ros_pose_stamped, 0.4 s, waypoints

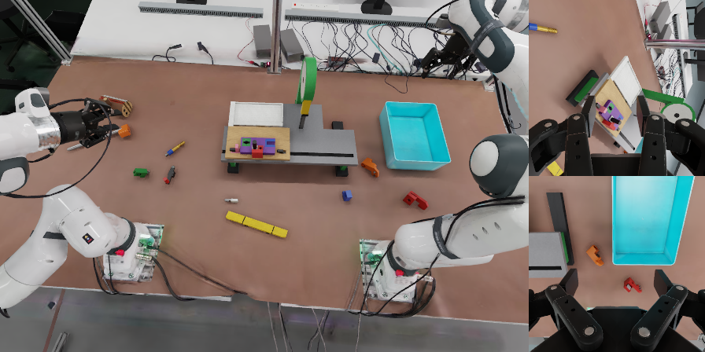R 549 -569 427, -8 -1 -100, 3 -100 0, 87. L 270 435 476, 66 -35 -66, 55 -38 75, 43. Camera -163 -22 1113, 41 2 -91, 7 -100 1
right_pose: {position: {x: 0.5490, y: -0.5693, z: 0.4269}, orientation: {x: 0.999, y: 0.013, z: -0.041, w: 0.002}}
right_gripper: {position: 0.0875}
left_pose: {position: {x: 0.2699, y: 0.4354, z: 0.4761}, orientation: {x: 0.798, y: 0.441, z: 0.227, w: 0.343}}
left_gripper: {position: 0.0426}

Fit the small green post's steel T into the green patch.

right_gripper: {position: 0.0876}
left_pose: {position: {x: 0.2679, y: 0.5115, z: 0.4585}, orientation: {x: 0.757, y: 0.504, z: 0.169, w: 0.380}}
left_gripper: {position: 0.0422}
